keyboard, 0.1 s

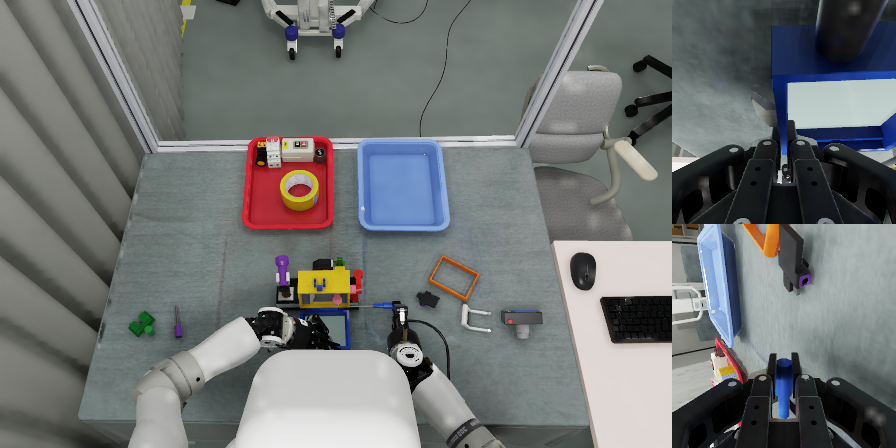R 156 1248 465, -2 50 86, 0 86 -50, 16. L -1 1256 366, 69 72 -2, -1 3 100, 7. Camera 1292, 0 87 49, 100 0 0

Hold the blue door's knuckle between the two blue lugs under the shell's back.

R> a3 x16 L> x7
